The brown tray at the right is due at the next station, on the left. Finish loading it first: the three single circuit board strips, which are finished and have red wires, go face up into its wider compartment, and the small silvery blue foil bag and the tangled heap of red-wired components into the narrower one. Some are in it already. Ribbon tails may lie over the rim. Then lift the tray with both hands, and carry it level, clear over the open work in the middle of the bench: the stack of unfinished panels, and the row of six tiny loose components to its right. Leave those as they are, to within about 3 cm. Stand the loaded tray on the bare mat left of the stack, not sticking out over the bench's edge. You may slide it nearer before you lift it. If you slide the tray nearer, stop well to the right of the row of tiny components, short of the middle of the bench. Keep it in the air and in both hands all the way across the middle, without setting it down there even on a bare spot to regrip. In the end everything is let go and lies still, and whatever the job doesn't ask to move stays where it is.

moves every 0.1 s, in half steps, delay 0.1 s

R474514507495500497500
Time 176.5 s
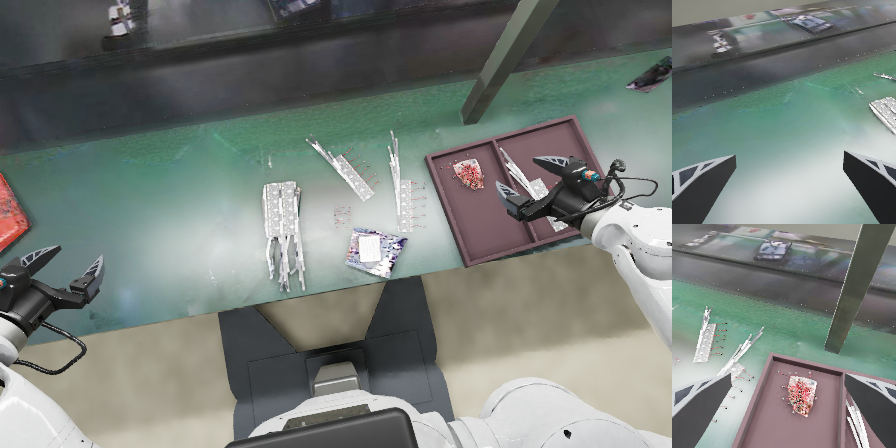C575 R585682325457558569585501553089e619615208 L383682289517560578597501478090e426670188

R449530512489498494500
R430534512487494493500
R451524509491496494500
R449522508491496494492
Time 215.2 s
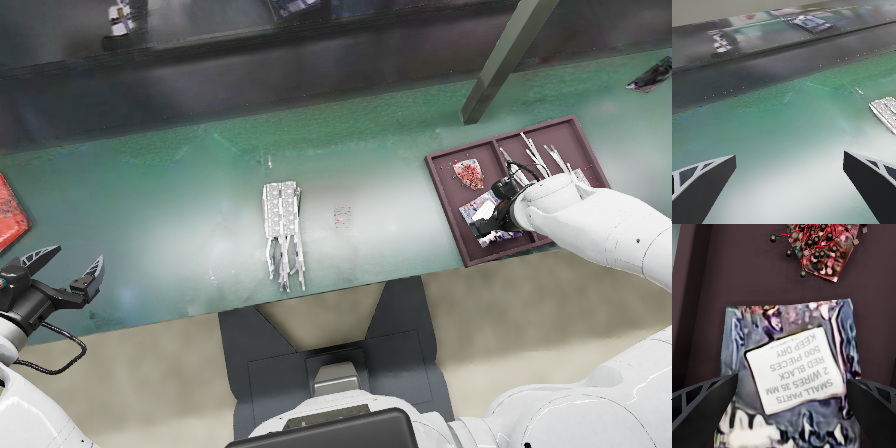C575 R589735316490598518589500545082e613611258 L383682289517560578597501478090e426670188

hold
hold
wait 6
R511466515504504501491
R523432529508508502491
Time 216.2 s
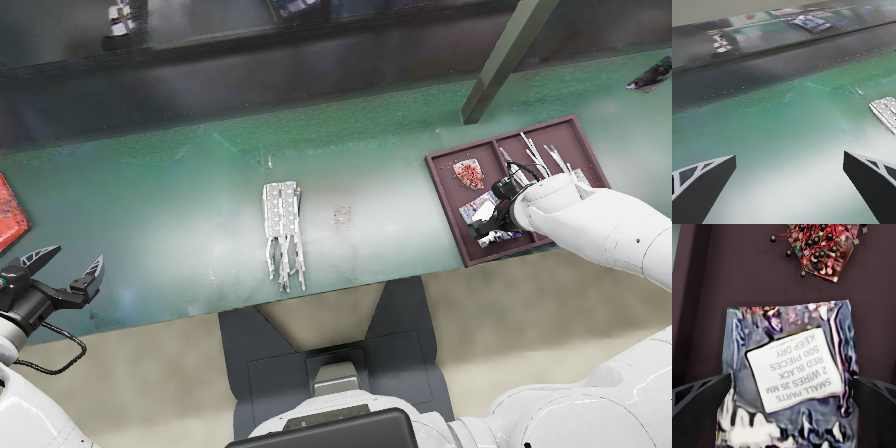C575 R590733316491598518590500544086e614611257 L383682289517560578597501478090e426670188

R535450548513512505468
R540484555513512507473
R545500548511512504486
R531500537508508502500
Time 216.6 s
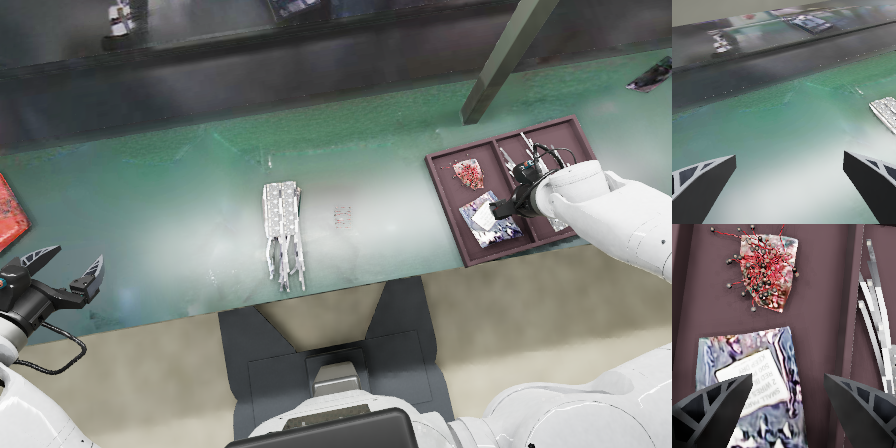C575 R597727325489596527593500537056e615609253 L383682289517560578597501478090e426670188

R525504527506508501477
R519506526506506501477
R518508520504504501488
R514508519504504501500
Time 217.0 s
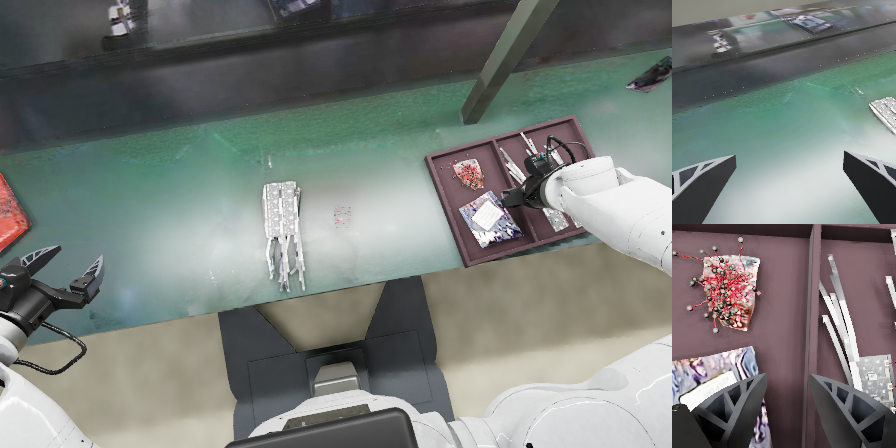C575 R602728331489594532595500533033e614610256 L383682289517560578597501478090e426670188

R513506517504504501500
R510504512
R508502512504502503500
R506502511
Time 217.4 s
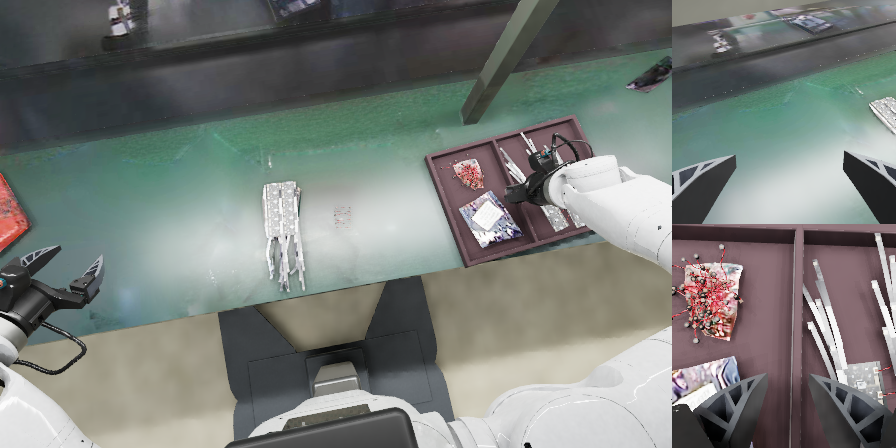C575 R605729334489593534595500530033e613611258 L383682289517560578597501478090e426670188

R506504509502502500500
R506502511
R504502509502502500500
R501500506
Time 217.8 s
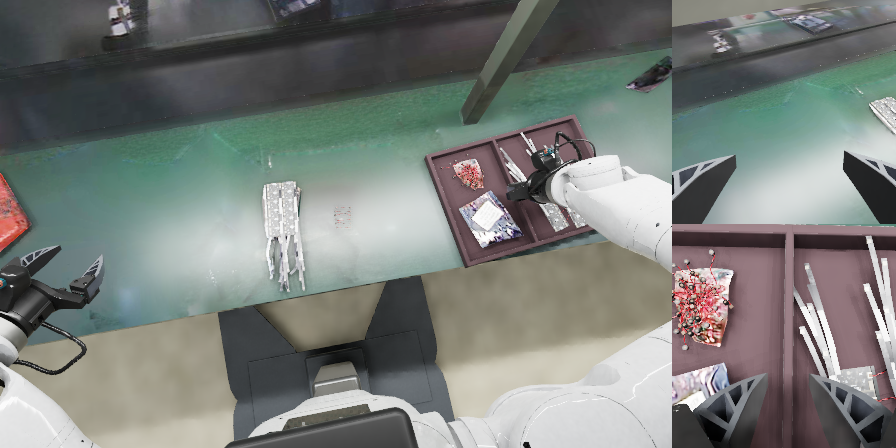C575 R606730335489593536596500529033e612612259 L383682289517560578597501478090e426670188

hold
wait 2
R500508502
R500516500
R502520498
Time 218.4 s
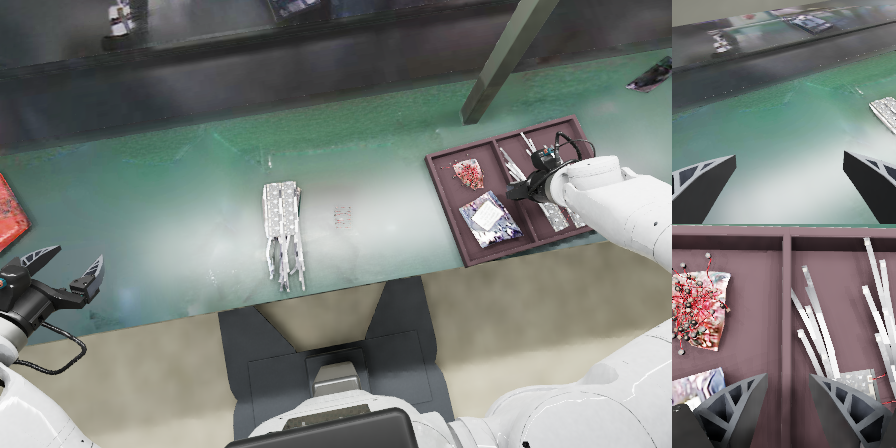C575 R606731336489593536596500529033e612612260 L383682289517560578597501478090e426670188

R502518500
R500514500
R500508498
R500508498
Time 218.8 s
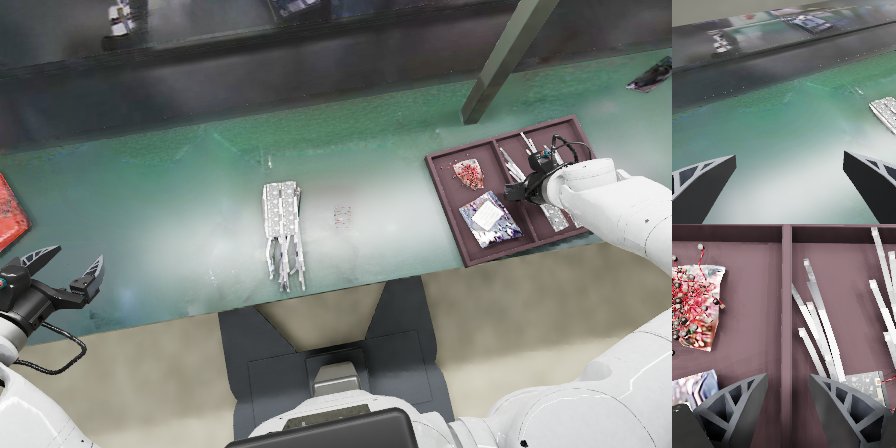C575 R606734336489593536596500529033e610614262 L383682289517560578597501478090e426670188

R502512498
R500514498
R500512498
R500506498500502500467
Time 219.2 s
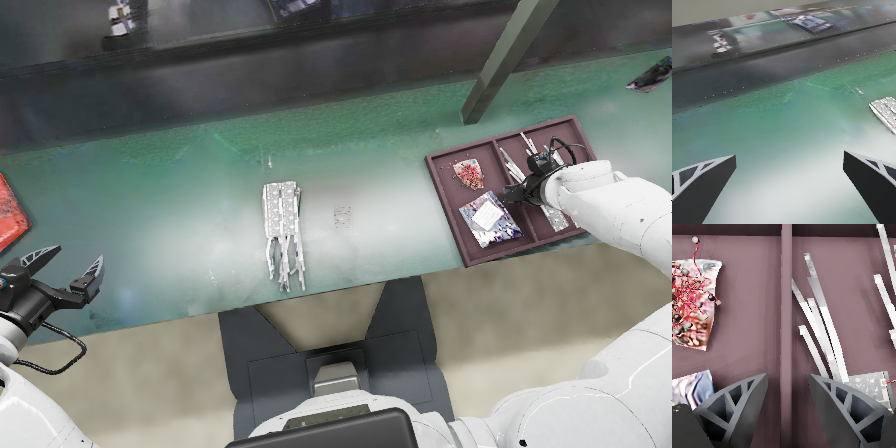C575 R606736336489593536596500529033e610615263 L383682289517560578597501478090e426670188

R500502498500502500467
R500500498500500500482
R502500498500500500494
R502500498500500500494
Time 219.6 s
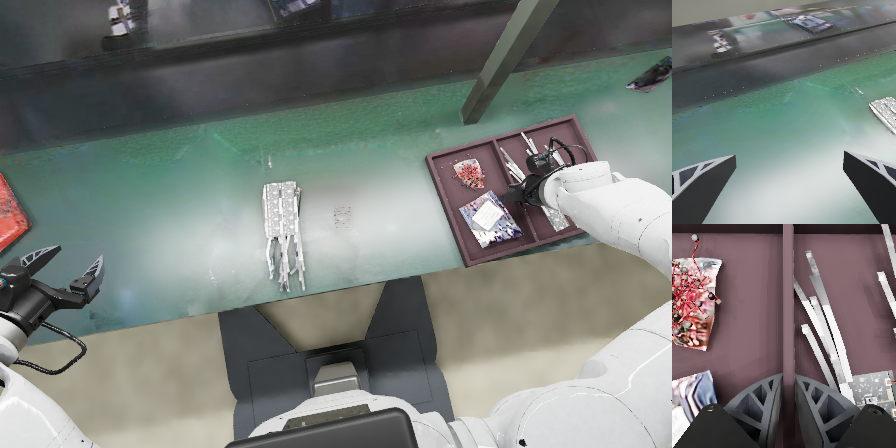C575 R606736336489593536596500528008e610615263 L383682289517560578597501478090e426670188

R502500498500500500494
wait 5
R494500499
R488500498
R463500493500502500494
R439500488500506500493
R423500487499506504493
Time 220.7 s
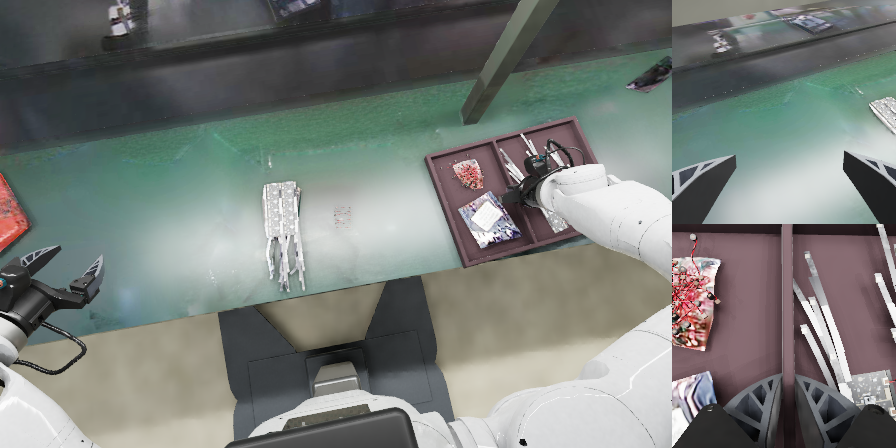C575 R602736335493592538597497524008e610614262 L383682289517560578597501478090e426670188

R421500486497504505493
R451500492
R455500493500500502493
R452500494500504502493
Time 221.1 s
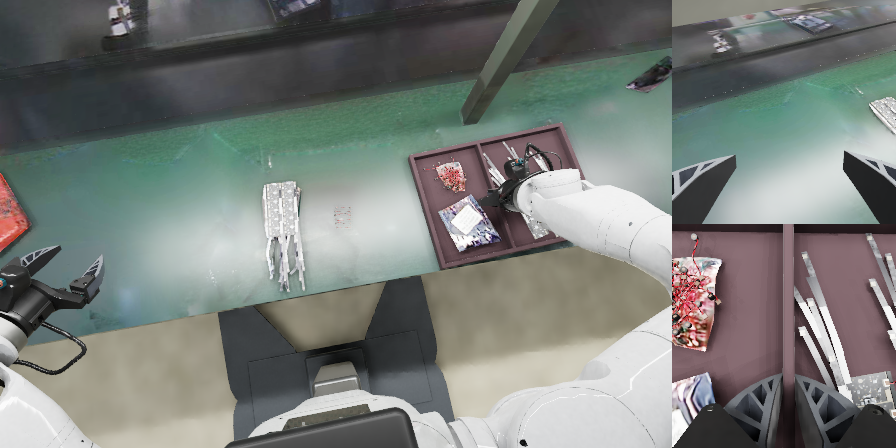C575 R593736333494593537598498521008e610614262 L383682289517560578597501478090e426670188

R446500493
R466500497
R472500496502502502493
R470500496
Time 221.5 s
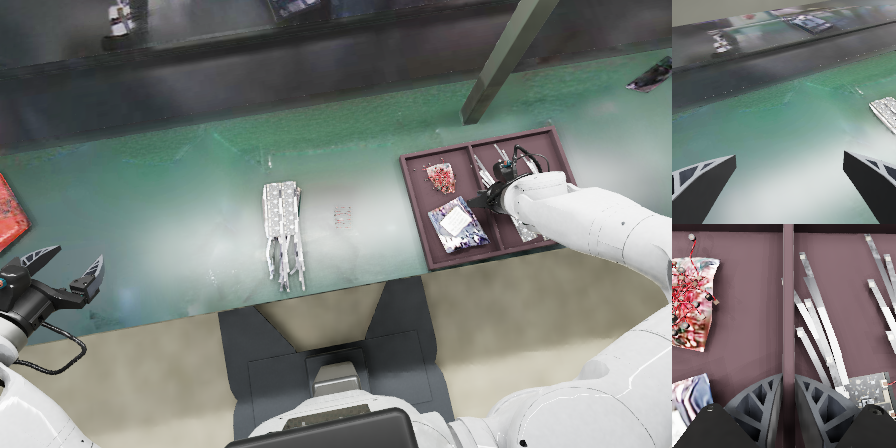C575 R588736332494593537598499519008e610614263 L383682289517560578597501478090e426670188

R466500495
R470500496
R476498497500500502493
R474500497
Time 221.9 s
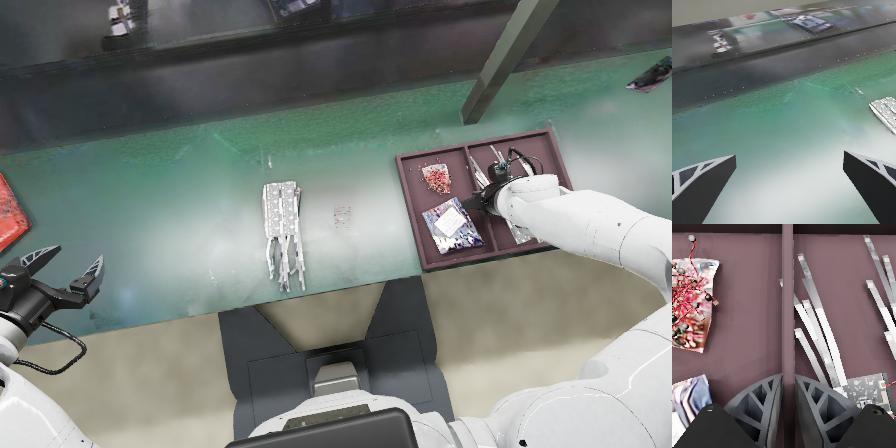C575 R584736331494593537598499518008e610614263 L383682289517560578597501478090e426670188

R476500499500502502493
R478498500
R478498500
R484500501500498502525
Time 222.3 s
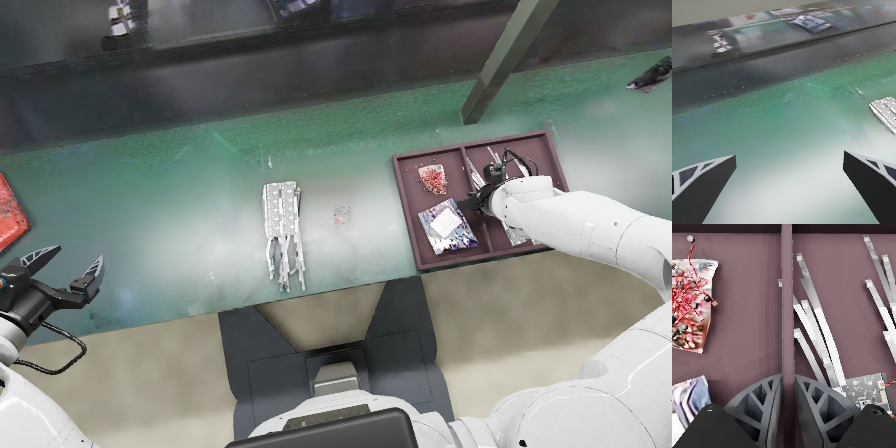C575 R581736330494593537599500517008e609615264 L383682289517560578597501478090e426670188

R493500503500500500525
R493498503500500500518
R496498501
R496500501
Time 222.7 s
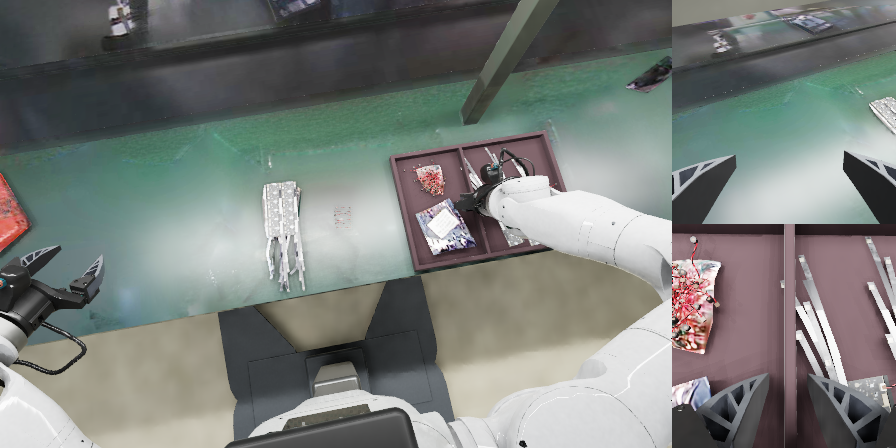C575 R580736330494593537599500517031e609615264 L383682289517560578597501478090e426670188

hold
hold
R496500501
R496500501
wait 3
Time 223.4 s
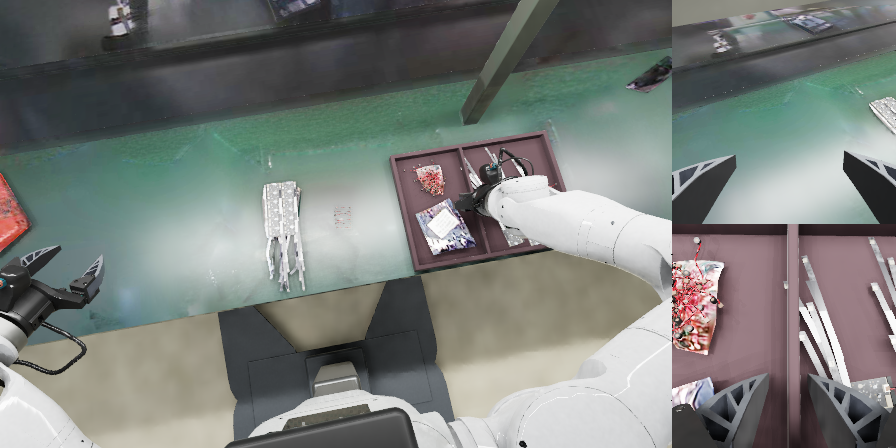C575 R580736330494593537598500517031e610614262 L383682289517560578597501478090e426670188

hold
R512456502
R524414503
R546430513506502501500
R562466515510502502500
R576484509508502502500
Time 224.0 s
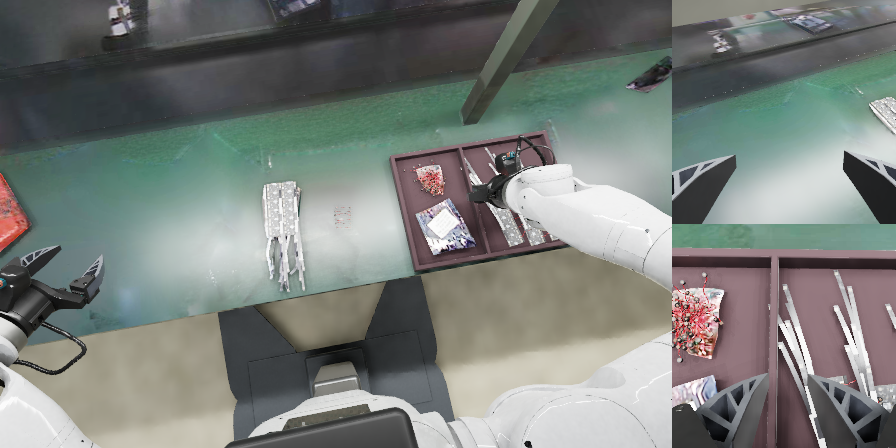C575 R587724332493592539598500518031e614610255 L383682289517560578597501478090e426670188

R550492506
R549498508504502499500
R559500510506500501500
R580500508506502499500
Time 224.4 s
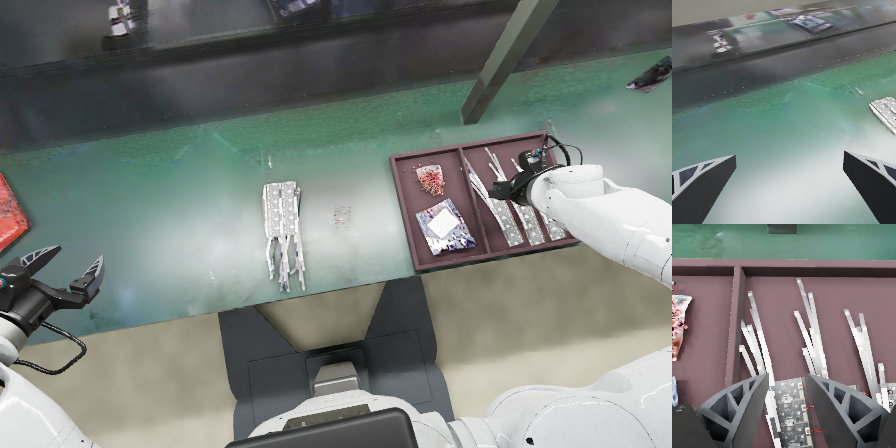C575 R598723334491590543598501518031e616610252 L383682289517560578597501478090e426670188

R555502503
R552502504502502498500
R562500508504500501500
R580500510506500499500
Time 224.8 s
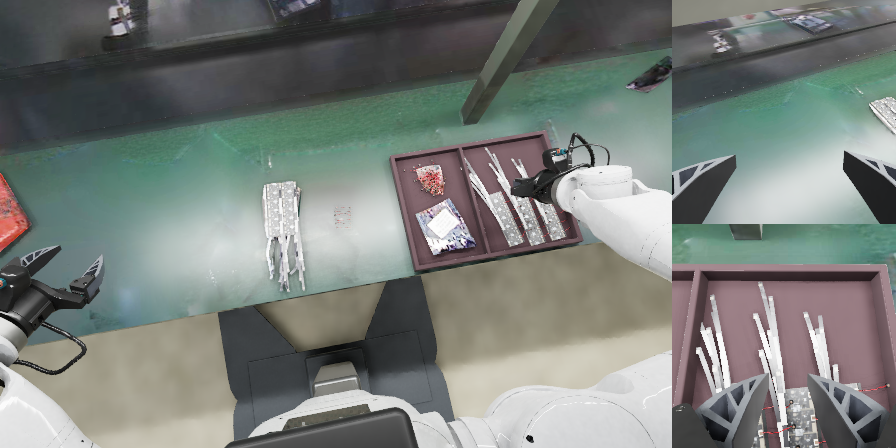C575 R610723336491588546599501517031e617610250 L383682289517560578597501478090e426670188

R552502504
R551504502502502498500
R556502507504500501500
R568502506504502499500
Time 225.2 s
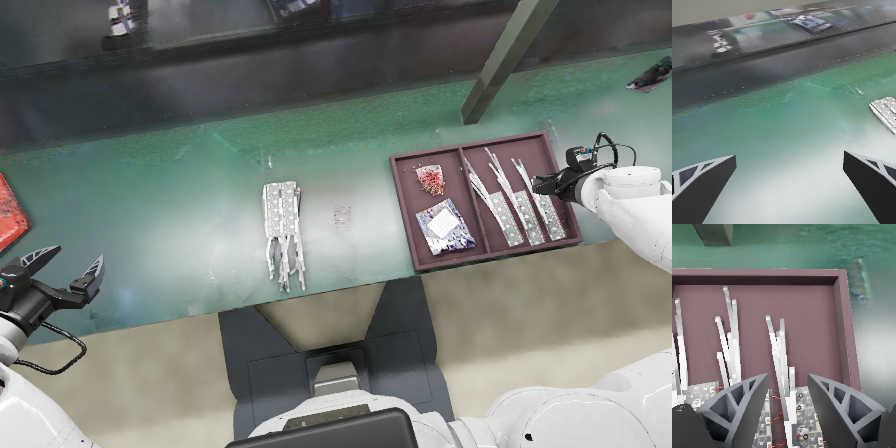C575 R620723338491587549598501517031e616611251 L383682289517560578597501478090e426670188

R552504504
R536514503502500500500
R526520503
R523522498
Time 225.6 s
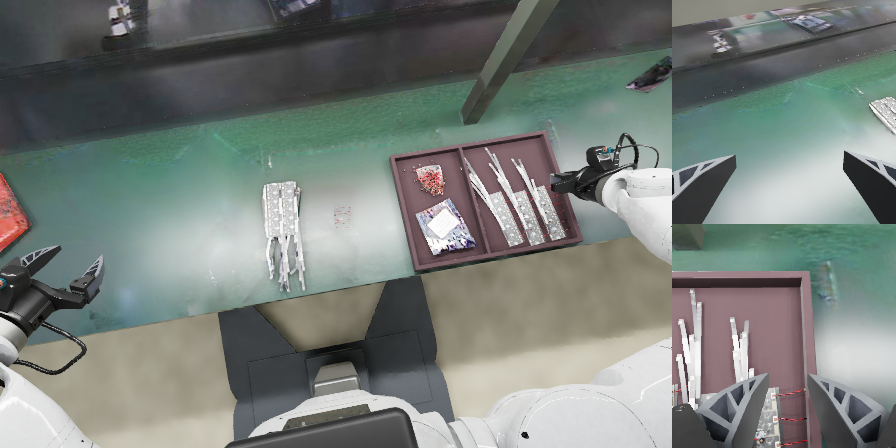C575 R629724339491585552599501517031e615612254 L383682289517560578597501478090e426670188

R518518500500500498500
R515514499
R513512496
R510510500
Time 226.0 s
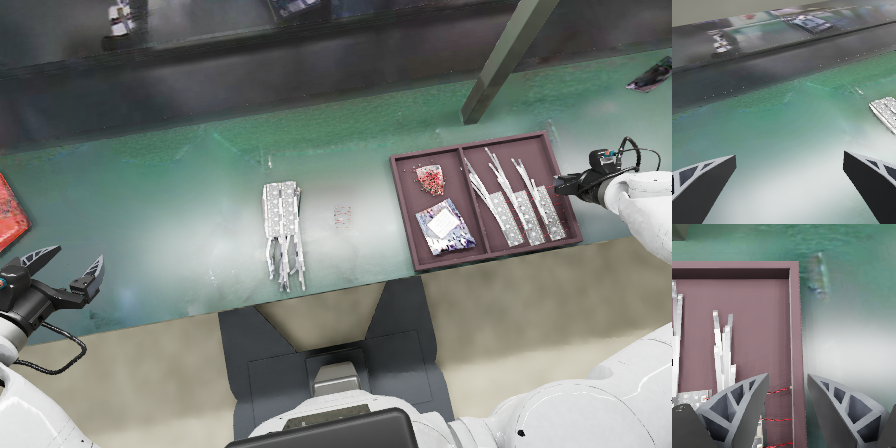C575 R632727340491585552599500516031e613615258 L383682289517560578597501478090e426670188

R510510500
R508510500502500500500
R509508498
R507506497
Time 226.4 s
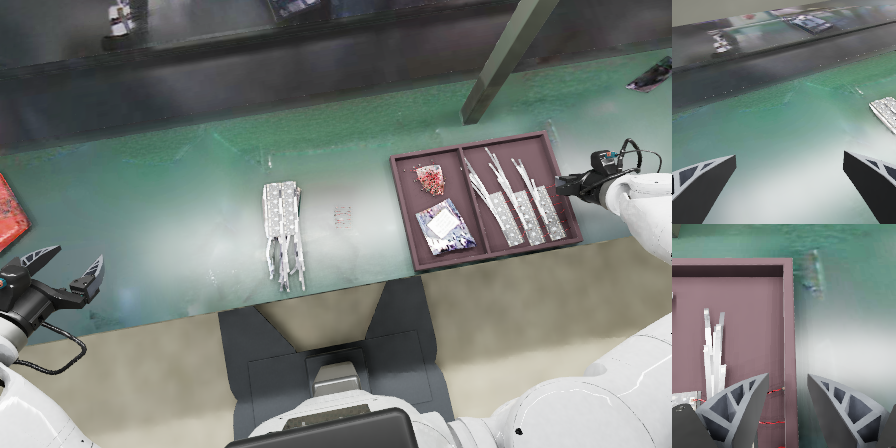C575 R634729340491585553599500516031e612617259 L383682289517560578597501478090e426670188

hold
hold
hold
hold
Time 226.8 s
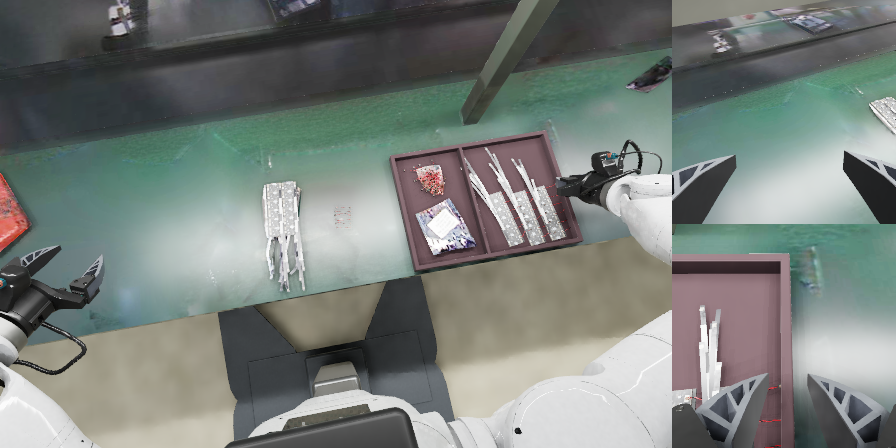C575 R635729340491585553599500516031e611617260 L383682289517560578597501478090e427670188

L503500505e500500502
L511500515504502499500e503502505
L524500531507504495500e504504511
L537500548512506492500e507506518
L548498565516508489500e509508524
L562496578519508486500e511510529
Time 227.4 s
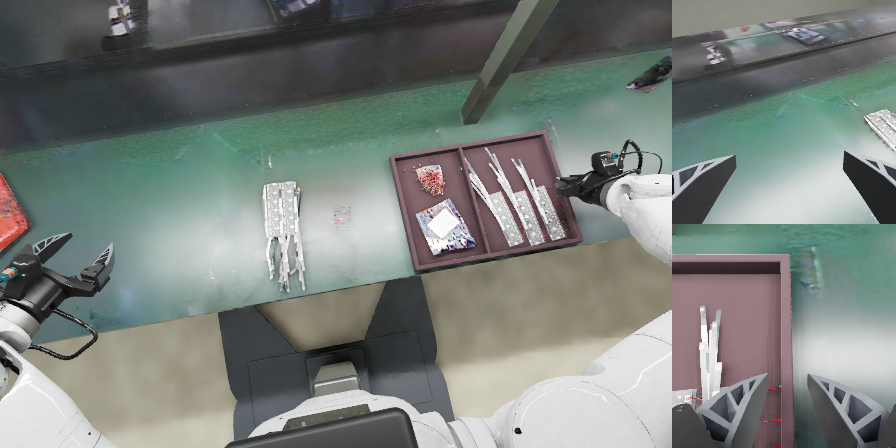C575 R635729340491585553599500516031e611617260 L388682296522554581597499475090e427671190

L576490589520510484500e513512535
L591484598522510482500e514512540
L603474606525510478500e518512544
L617470609526510473500e521510549
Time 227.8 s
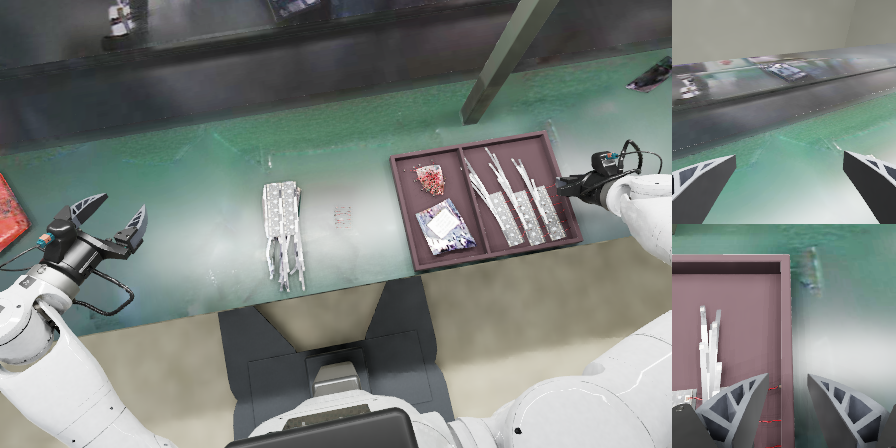C575 R635729340491585553599500516031e611617260 L404679315532537587595492468090e430673197

L627460611526510471500e522510553
L637454609523510468500e523508556
L648446607521510465500e523504560
L657442601518508463500e527502560
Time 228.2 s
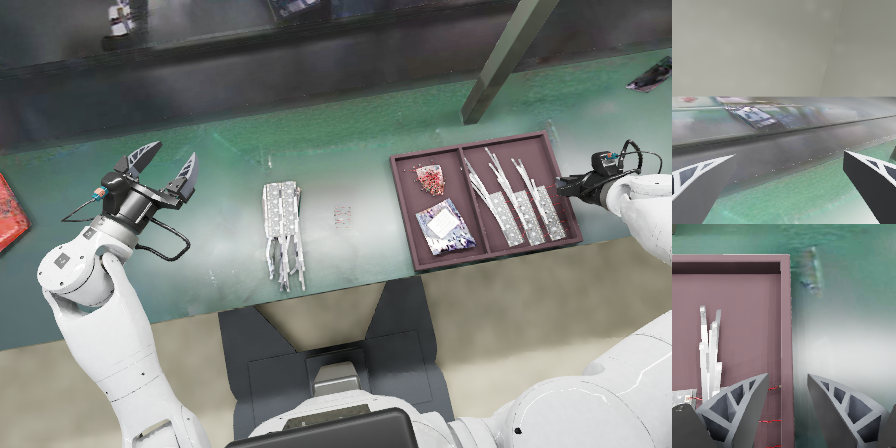C575 R635729340491585553599500516031e611617260 L430671338543513589589478460090e435675207

L667442593512508462500e528500563
L677444583506510460500e530496565
L684448572499512463500e529492567
L690458559495512466500e530488565
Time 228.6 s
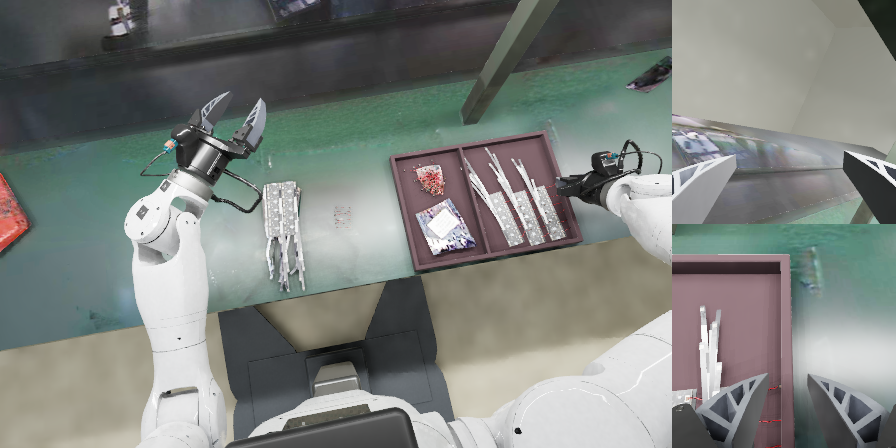C575 R635729340491585553599500516031e611617260 L464660356548494588578456455090e440674220

L697468544488512469500e532486564
L703484524481514474500e533482562
L704498508475514481500e533478562
L702518492472514488500e531476559
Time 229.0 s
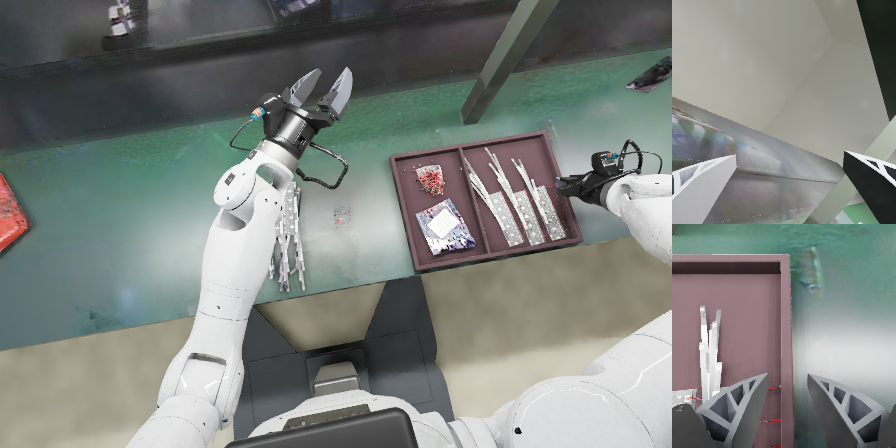C575 R635729340491585553599500516031e611617260 L509657364553495585561433458090e447671234

L693534472468516496500e531472557
L680556457466514505500e530470553
L660572442467512514500e531468551
L639588430465512522500e529468547
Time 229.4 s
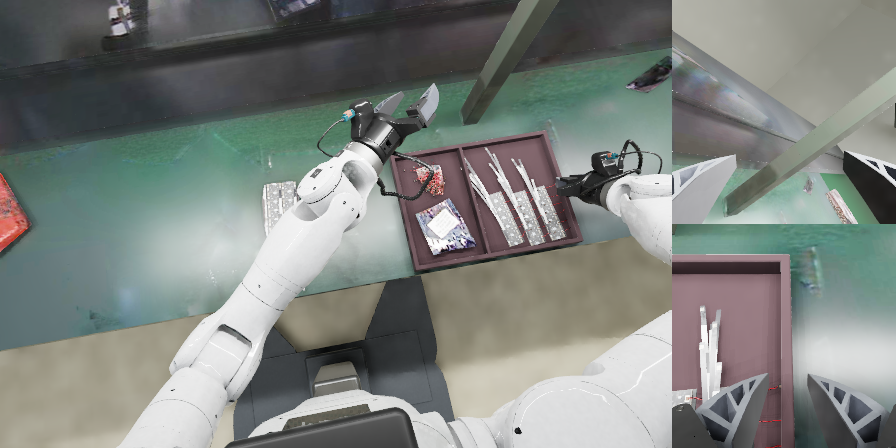C575 R635729340491585553599500516031e611617260 L541667358559514580558425470090e453666243

L609600426468508528500e528466544
L579606424471504533500e526466542
L550612424472504537500e525466538
L520610431476502540500e524466533
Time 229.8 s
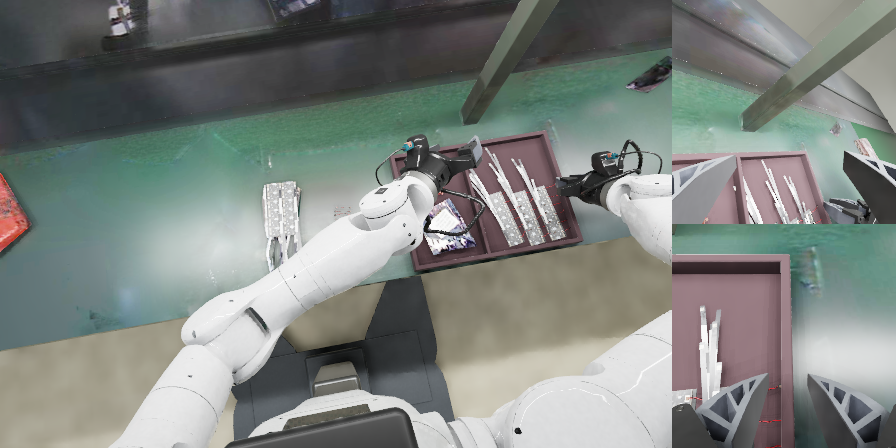C575 R635729340491585553599500516031e611617260 L562694340554550568575435488090e459659252

L493602442481498543500e523468529
L471594449485496544500e521468527
L457580459488494540500e520470524
L445568471490492539500e516474520
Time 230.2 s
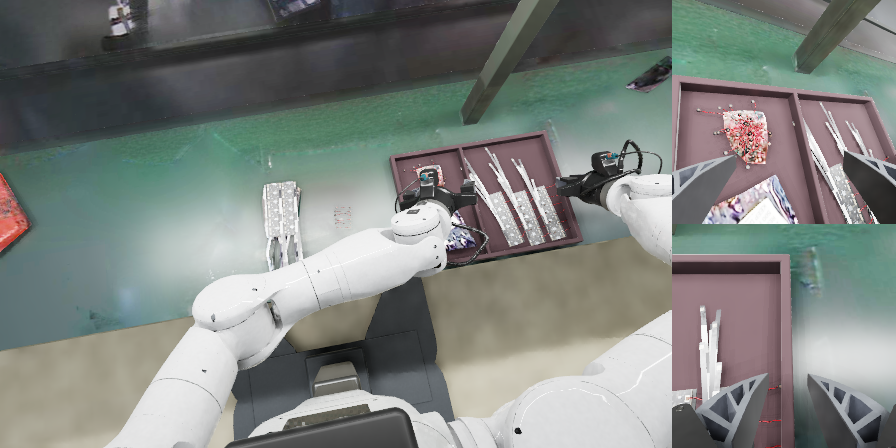C575 R635729340491585553599500516031e611617260 L558713329535571561590456498090e462654257

L439554480495492536500e515476517
L442540486496492532500e513478515
L445530491496492528500e512482513
L456520495500494522500e511484508
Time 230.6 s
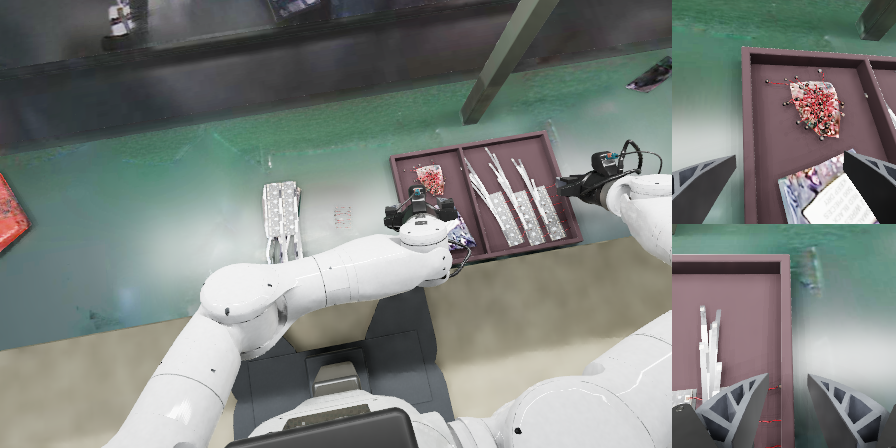C575 R635729340491585553599500516031e611617260 L545724324512580558598480507090e465649260

L468512498501496516500e507490505
L481506502500498508500e503494505
L493502503e502496502
hold
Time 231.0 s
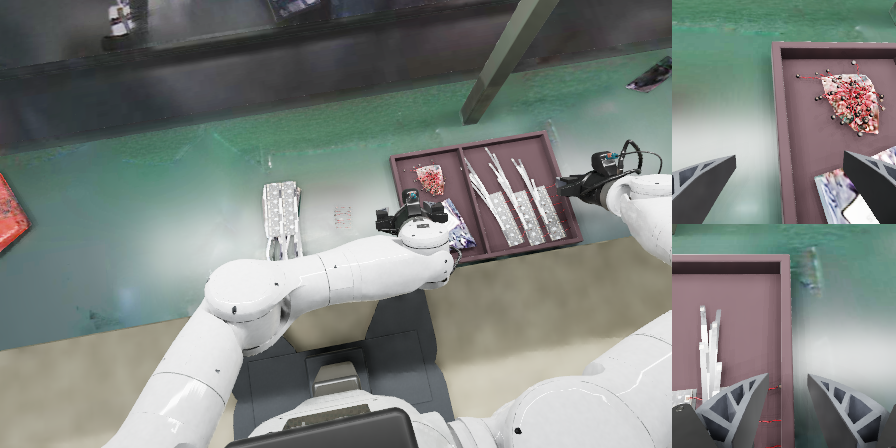C575 R635729340491585553599500516031e611617260 L539727323503581558599490509090e466647262

hold
hold
hold
R500506500 L500508500500498500460
R500514498 L500518500500498500460
